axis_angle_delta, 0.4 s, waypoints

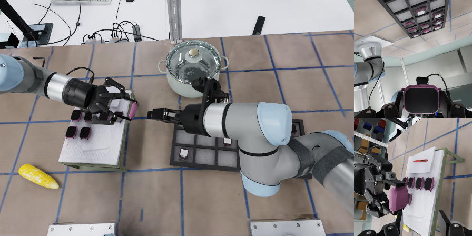R 407 50 321, 32 79 -51, 16 -58 -80, 49. L 431 127 319, -25 -93 -28, 91 -32 25, 51. Camera 178 -25 813, 41 4 -91, -2 -100 -5

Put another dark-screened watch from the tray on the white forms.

right position: -0.9 -2.6 -0.9; rotation: -0.92 0.39 -0.01 22.2; gripper: 4.9
left position: 0.4 1.0 0.1; rotation: 0.95 -0.05 0.29 24.4; gripper: 1.9
